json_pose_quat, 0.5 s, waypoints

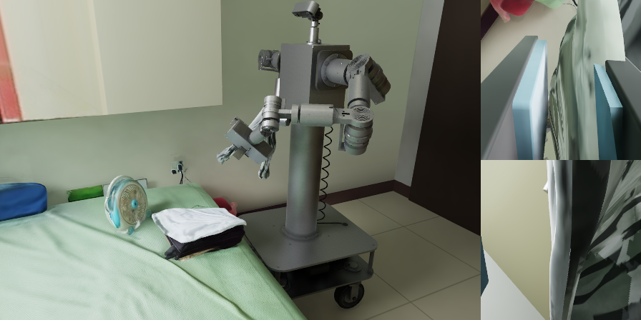R 304 6 513, 27 92 28, -69 39 -62, 56. L 442 271 516, 4 -85 -53, 68 -37 64, 12. Camera 855 1408 923, -33 -88 -34, -94 35 0
{"right": {"position": [0.304, 0.006, 0.513], "rotation": [0.765, -0.502, 0.329, 0.232], "gripper": 0.056}, "left": {"position": [0.442, 0.271, 0.516], "rotation": [0.459, 0.811, 0.325, -0.162], "gripper": 0.012}}

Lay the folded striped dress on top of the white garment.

{"right": {"position": [0.307, 0.013, 0.515], "rotation": [0.765, -0.503, 0.329, 0.232]}, "left": {"position": [0.440, 0.270, 0.515], "rotation": [0.459, 0.811, 0.324, -0.165], "gripper": 0.000}}
